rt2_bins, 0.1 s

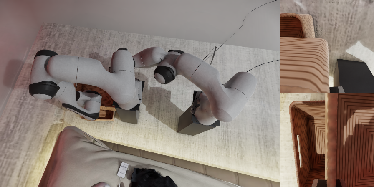R 37 -526 258, -10 12 -99, -99 -11 8, 4. L -212 -369 250, 49 -1 -87, -10 99 -7, 4. Camera 319 -104 1493, -34 -7 -94, -20 98 0

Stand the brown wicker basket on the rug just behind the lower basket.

0 126 128 136 127 129 126 255 127 129 136 128 128 128 255
